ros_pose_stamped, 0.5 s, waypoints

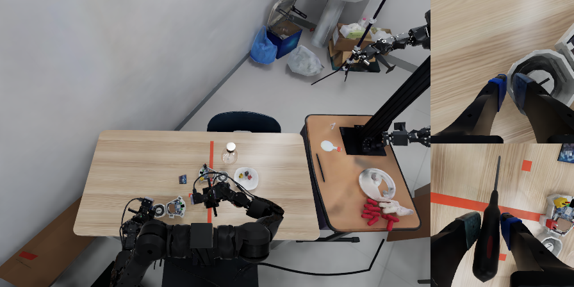R 225 12 141, 9 36 -93, 96 22 18, 19. L 207 264 69, 65 -19 -73, -33 -94 -6, 7. Camera -127 -34 1291, 49 1 -87, 2 -100 1
right_pose: {position: {x: 0.2250, y: 0.0116, z: 0.1414}, orientation: {x: -0.601, y: -0.776, z: -0.174, w: 0.077}}
right_gripper: {position: 0.0188}
left_pose: {position: {x: 0.2069, y: 0.2642, z: 0.0692}, orientation: {x: 0.915, y: -0.168, z: 0.364, w: 0.036}}
left_gripper: {position: 0.0067}

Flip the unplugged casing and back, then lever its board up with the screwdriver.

right_pose: {position: {x: 0.2259, y: 0.0085, z: 0.1403}, orientation: {x: -0.600, y: -0.778, z: -0.172, w: 0.071}}
right_gripper: {position: 0.0000}
left_pose: {position: {x: 0.2042, y: 0.2635, z: 0.0396}, orientation: {x: 0.944, y: -0.153, z: 0.289, w: 0.042}}
left_gripper: {position: 0.0000}
